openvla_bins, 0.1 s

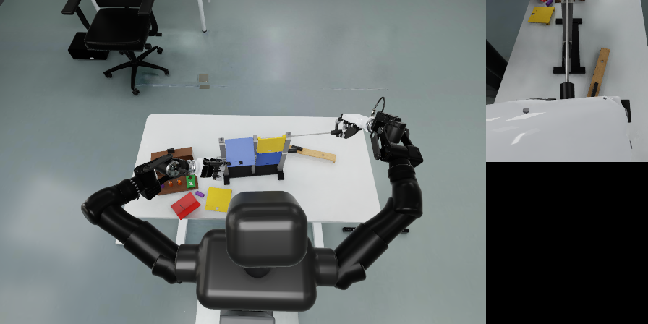R 381 -118 1070, -65 42 63, -9 -87 48, 17, tips -54 118 196, -56 173 188, -64 128 153, -84 130 144, -104 131 134. L -47 8 1046, 97 -26 4, -5 -5 100, 2, tips 38 135 189, 46 172 196, 56 130 159, 76 134 150, 96 137 141. Camera 1190, -1 -47 -88

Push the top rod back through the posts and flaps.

128 128 128 128 128 128 0 128 128 128 128 128 128 128 128 128 128 128 128 128 128 128 129 127 127 129 128 128 0 128 128 128 128 128 128 128 128 128 128 128 128 128 128 128
